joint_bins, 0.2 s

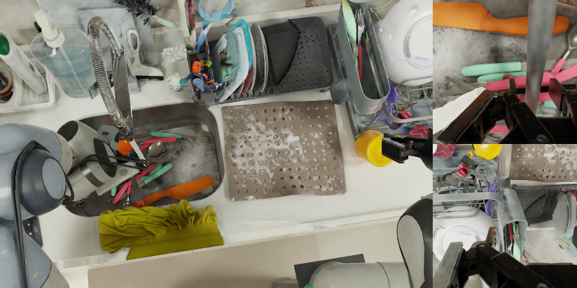R joints -8 -80 -15 -162 -7 117 -13, 283 -402 413, 56 0 -83, 2 100 1, 88. L joints 16 40 -17 -135 -20 165 2, 430 235 -118, -14 -28 -95, -34 91 -22, 44. Camera 68 14 1203, 31 -5 -95, -15 -99 0

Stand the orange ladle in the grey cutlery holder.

128 128 128 128 128 128 128 255 128 128 128 128 127 128 128 129
